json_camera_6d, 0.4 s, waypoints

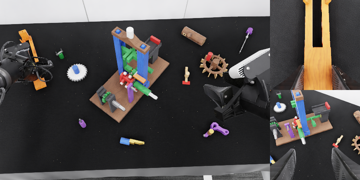R 174 -13 465, -43 -29 86, 84 -48 25, 48. L -349 -55 799, -18 4 98, 91 -38 19, 36. Camera 704, -2 -47 -88
{"right": {"position": [0.174, -0.013, 0.465], "rotation": [-0.335, -0.828, -0.450, 0.841, -0.479, 0.254], "gripper": 0.048}, "left": {"position": [-0.349, -0.055, 0.799], "rotation": [-0.377, -0.926, -0.031, 0.907, -0.376, 0.187], "gripper": 0.036}}

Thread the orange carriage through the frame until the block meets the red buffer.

{"right": {"position": [0.174, -0.013, 0.465], "rotation": [-0.336, -0.828, -0.449, 0.840, -0.478, 0.255], "gripper": 0.048}, "left": {"position": [-0.308, -0.053, 0.743], "rotation": [-0.225, -0.974, -0.023, 0.967, -0.226, 0.118], "gripper": 0.000}}
